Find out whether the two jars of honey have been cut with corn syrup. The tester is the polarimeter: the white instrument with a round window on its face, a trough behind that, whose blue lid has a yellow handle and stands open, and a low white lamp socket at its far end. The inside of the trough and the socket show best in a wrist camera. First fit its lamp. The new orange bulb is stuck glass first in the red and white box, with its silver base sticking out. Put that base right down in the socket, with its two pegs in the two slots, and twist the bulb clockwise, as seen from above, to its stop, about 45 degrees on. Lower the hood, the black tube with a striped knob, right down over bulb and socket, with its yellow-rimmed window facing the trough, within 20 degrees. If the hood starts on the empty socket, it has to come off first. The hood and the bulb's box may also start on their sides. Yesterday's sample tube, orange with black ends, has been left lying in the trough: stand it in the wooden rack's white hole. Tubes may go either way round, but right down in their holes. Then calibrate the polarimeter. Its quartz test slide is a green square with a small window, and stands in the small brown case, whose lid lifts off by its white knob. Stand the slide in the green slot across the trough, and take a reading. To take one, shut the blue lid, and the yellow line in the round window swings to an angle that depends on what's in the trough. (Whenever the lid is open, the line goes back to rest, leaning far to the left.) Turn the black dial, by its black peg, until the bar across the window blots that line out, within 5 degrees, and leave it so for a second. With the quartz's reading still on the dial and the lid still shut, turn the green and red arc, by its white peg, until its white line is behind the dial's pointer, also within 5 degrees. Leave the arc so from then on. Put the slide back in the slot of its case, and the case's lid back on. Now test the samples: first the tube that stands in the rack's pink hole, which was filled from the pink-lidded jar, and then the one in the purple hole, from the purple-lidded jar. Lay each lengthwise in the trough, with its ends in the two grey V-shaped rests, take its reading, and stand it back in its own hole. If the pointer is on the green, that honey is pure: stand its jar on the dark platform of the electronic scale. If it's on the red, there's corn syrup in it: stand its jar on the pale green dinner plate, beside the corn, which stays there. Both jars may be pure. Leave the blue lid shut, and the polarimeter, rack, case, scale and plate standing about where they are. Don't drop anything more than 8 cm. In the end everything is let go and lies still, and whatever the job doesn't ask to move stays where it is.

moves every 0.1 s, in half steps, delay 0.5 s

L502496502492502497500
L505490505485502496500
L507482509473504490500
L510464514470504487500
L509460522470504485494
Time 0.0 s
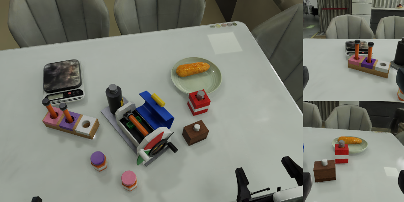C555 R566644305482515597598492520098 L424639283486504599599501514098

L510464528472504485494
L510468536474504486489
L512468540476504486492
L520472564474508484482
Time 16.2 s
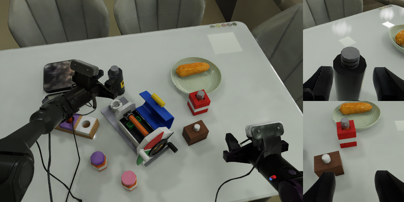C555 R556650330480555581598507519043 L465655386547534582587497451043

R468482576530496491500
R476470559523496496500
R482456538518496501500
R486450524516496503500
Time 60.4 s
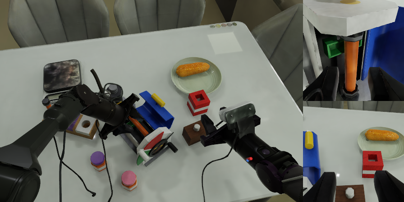C555 R541642340465543584592500538042 L489667346559579515564442551031

L500510500
L500508500
L500506500
hold
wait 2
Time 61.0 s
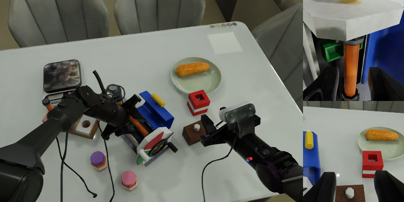C555 R541642340465543584592500538042 L489668346559579515563442552031

hold
L506506501
L512514502
L512512502
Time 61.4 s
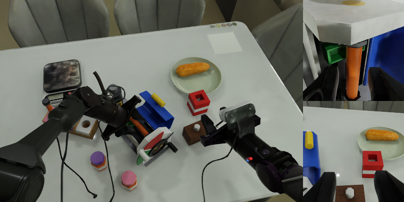C555 R541642340465543584592500538042 L490669346559579515563443552031

L508506501
L504500501500500500469
L500498500500500500469
L500498500500498500485
L500498500500498500485
L500498500500500500485
L500486500
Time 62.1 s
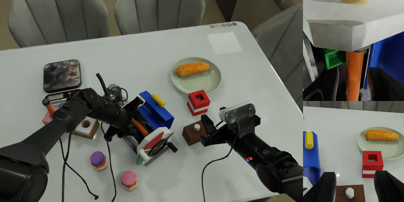C555 R541642340465543584592500538042 L491671347559579515564443552023

L500474502
L500456502
L498444500500500500490
L494436501
L489432504
L476430510509496507490
L465426517518494515490
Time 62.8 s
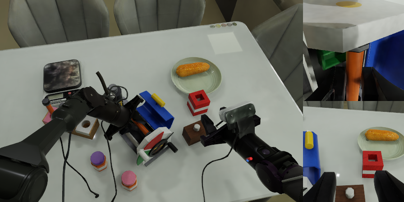C555 R541642340465543584592500538042 L491670348559579516563442552015

L437434528545490536490
L417442537566488553490
L406454542587494566490
L408462542596504572490
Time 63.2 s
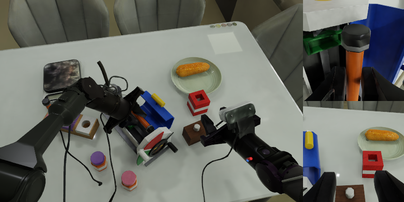C555 R541642340465543584592500538042 L491660348559579516564442551015

L415468535598522572490
L424468532598536570490
L433472526597552564490
L438476519593562561490
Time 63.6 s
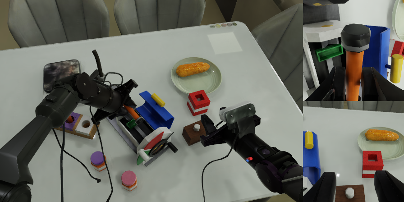C555 R541642340465543584592500538042 L482652352542583536573445540015

L434482510586572546490
L436486496578580533490
L448494484563580514490
L453506476549574500490
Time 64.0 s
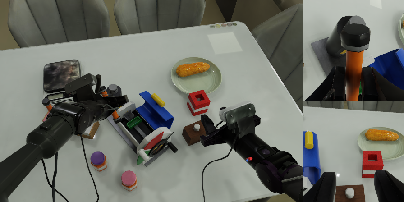C555 R541642340465543584592500538042 L468651354520570568593465508015

L471532479532556493490
L485552481522540489490
L502544486514526490490
L509530491511516492490
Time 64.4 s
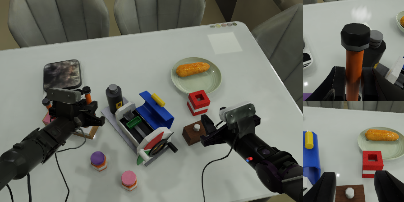C555 R541642340465543584592500538042 L453651356531544584594495467015

L511508492509512491490
L511496494507508491490
L509488495507506491490
L509486495507506491490
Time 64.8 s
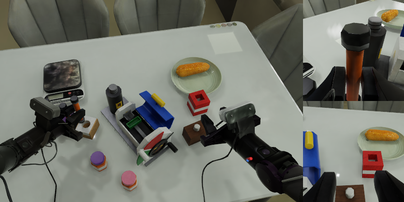C555 R541642340465543584592500538042 L446658354553532579583501444015

L509488493506506491490
L509488493506506491490
L509488495506506491490
L507492495505506493490
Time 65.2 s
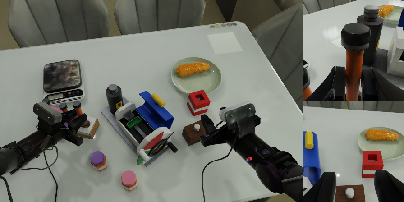C555 R541642340465543584592500538042 L446662353555531577581502441015

L505496497
L502498498
hold
hold
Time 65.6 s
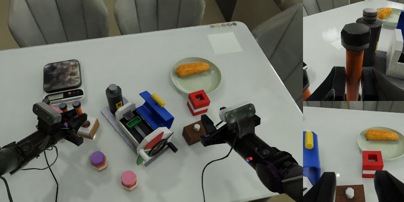C555 R541642340465543584592500538042 L446661353557529577580501441015

hold
hold
hold
L504502501498500502490
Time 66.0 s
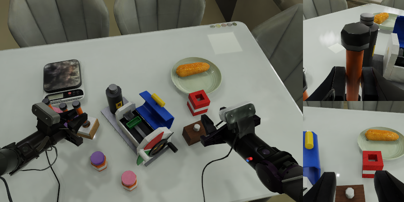C555 R541642340465543584592500538042 L447660353559526577579500439015

L506504501
L506510501
L504514503
L502518502
L502518502
L502516502
L502522502
L504522501
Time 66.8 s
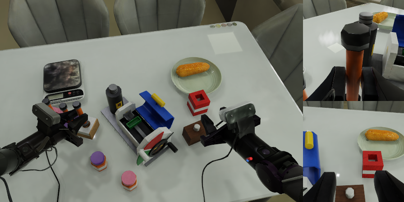C555 R541642340465543584592500538042 L447661353559526576579500439015

L504526501
L502528500
L502524500
L502520500
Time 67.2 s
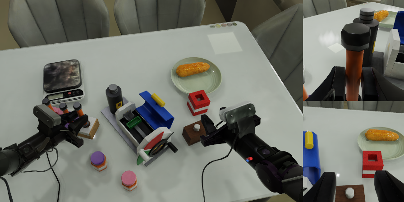C555 R541642340465543584592500538042 L447663353559525577579500439015

L502520500
L502518500
L504518501
L504516501
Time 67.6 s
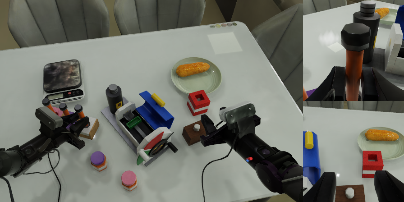C555 R541642340465543584592500538042 L447666353559526576579500439015

L504510501
L504506501
L504508499
L502506498
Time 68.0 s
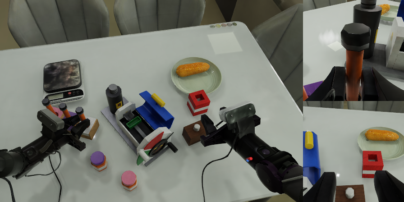C555 R541642340465543584592500538042 L447669353559527576579500439015

L502506498
L502506498
L502506498
L502506498
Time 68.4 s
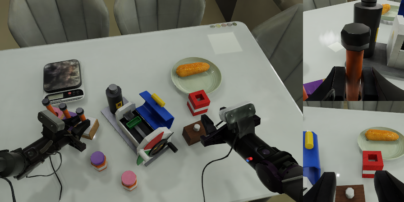C555 R541642340465543584592500538042 L447670353559526577579500439015

L502506498
L502506498
L502506498
L502504498
L500504498
L500504498
L500504498
L500504498
L500504498
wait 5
L500502500500500500516
L500502500500500500516
L500502500500500500512
L499484504
L499482504
L499482504
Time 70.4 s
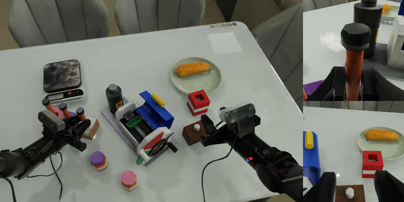C555 R541642340465543584592500538042 L447670353559526577580500439016

L499482504
R499514496498498498500 L491482494
R497528493494498497500 L484482485
R496568485487496494493 L473482465502500500500
R494602477479496491493 L461484453
R489610482477496490500 L466486458
R485602494481494491500 L475488468
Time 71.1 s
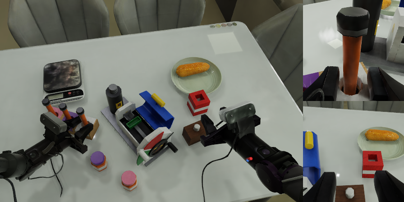C555 R541642340465543584592500538042 L448673352558528576579499439029

R485566504491496494500 L487492482
R487540508496496497500 L493496491
R489518504 L497498495
R494506501
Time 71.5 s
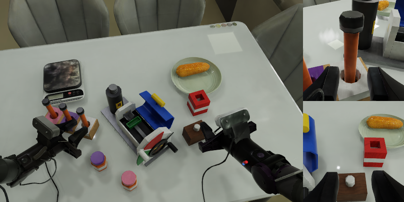C555 R541653338466550580592501539036 L444670347558528576579499439029

R494498499
R494496497 L498498498
R494496497
R494496497
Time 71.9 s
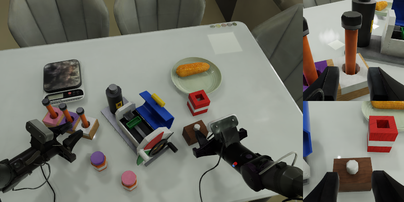C555 R539664339467557576592501539035 L442669344559527576579500439029

R496496497
R498496500
hold
hold
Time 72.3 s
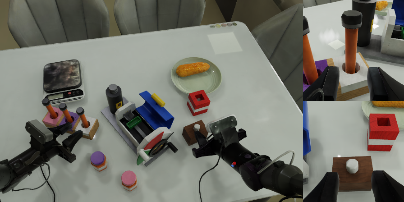C555 R539665339467557575592501539035 L441669344558528576579500439029

hold
hold
hold
hold
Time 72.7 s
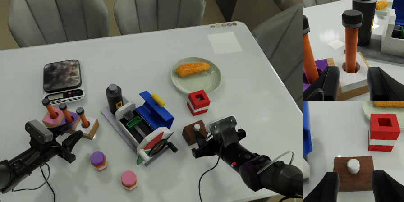C555 R539665339467557575592501540035 L441669344558528576579500439029

hold
hold
hold
hold
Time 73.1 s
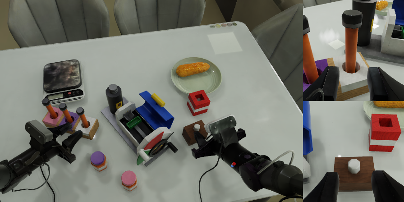C555 R539665339466557575591501540035 L441669344558528576579500439029

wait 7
R495508507
R492514515
R485528532
R479540543
R479536541
R485526532
R493514517
R497508508
R500504502
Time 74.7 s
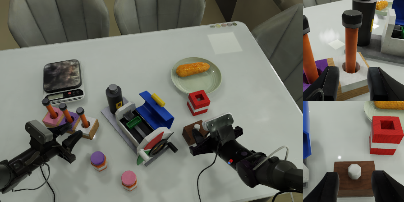C555 R537667342466557575591501541035 L441669344558528576579500439029

hold
hold
hold
hold
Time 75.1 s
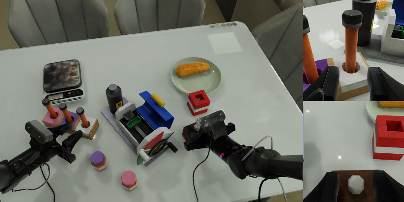C555 R535670347466557575591501541035 L441669344558528576579500439029

hold
hold
hold
hold
hold
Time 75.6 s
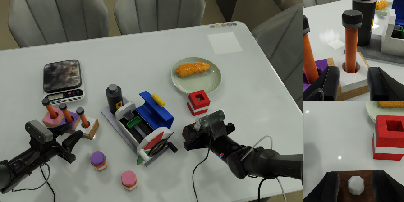C555 R535671347466557575591501541035 L441669344558528576579500439029

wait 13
R500500500498500500464
R500500500498500500464
R500500500498500502480
R500500500498500502483
R500500500498500500483
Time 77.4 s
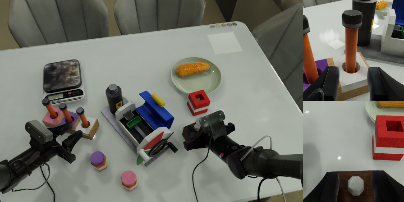C555 R535671347466556575592501540035 L441669344558528576579500439029

R500500500500498500483
R500488500
R500476500
R500462502
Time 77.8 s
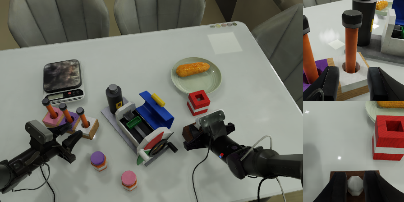C555 R535671347466556575591501540017 L441669344558528576579500439029

R501448504
R501442506
R501440506
R503438507
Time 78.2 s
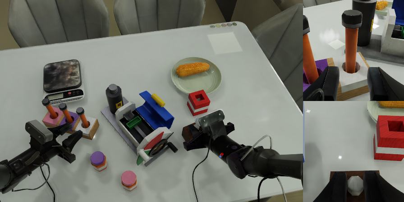C555 R534671347466557574591501542017 L441669344558528576579500439029

R503436507
R537438510504512501490
R571442513504520501490
R619476517502532500490
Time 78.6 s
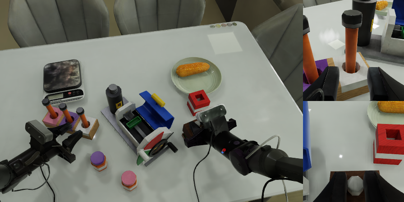C555 R534664347465558574591501542017 L441669344558528576579500439029

R651508520502538502490
R660542515502536500490
R653558508502530500490
R602574506504516499490
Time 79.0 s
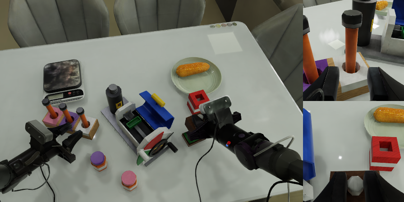C555 R537655347468558575592501539017 L441669344558528576579500439029

R560584505504506499490
R524570504
R512548504
R508522503506504501490
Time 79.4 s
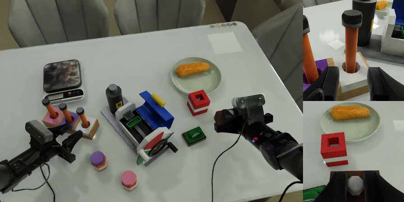C555 R561657350485557581598501518017 L441669344558528576579500439029

R508508501
R508502499
R506502499
R506502499
